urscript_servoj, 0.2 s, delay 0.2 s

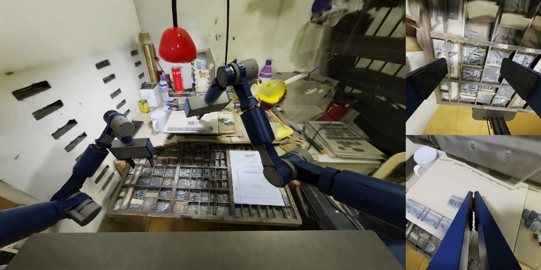R joints -32 115 74 -73 -3 95 7, 644 19 157, 58 25 -77, 38 -93 -2, 1. L joints -124 -86 123 -101 -22 121 -44, 531 301 -51, 10 0 -99, 7 -100 1, 85. Torso joints 385. Base. Head 0 42. Camera 113 -2 513, 75 0 -66, -1 -100 -1
servoj([-0.5536, 2.0141, 1.2929, -1.2694, -0.0583, 1.6623, 0.1178]) # right
rq_move(251) # right
servoj([-2.1668, -1.4955, 2.1545, -1.7559, -0.3789, 2.1101, -0.7762]) # left
rq_move(2) # left
set_torso([0.385])
set_base([0.000, 0.000, 0.0000])
set_head([-0.0002, 0.7316])

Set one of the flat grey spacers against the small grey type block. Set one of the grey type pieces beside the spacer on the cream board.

servoj([-0.5605, 2.0107, 1.2906, -1.2730, -0.0584, 1.6620, 0.1182]) # right
rq_move(255) # right
servoj([-2.1684, -1.4783, 2.1585, -1.7236, -0.4057, 2.0810, -0.6985]) # left
rq_move(123) # left
set_base([0.000, 0.000, 0.0003])
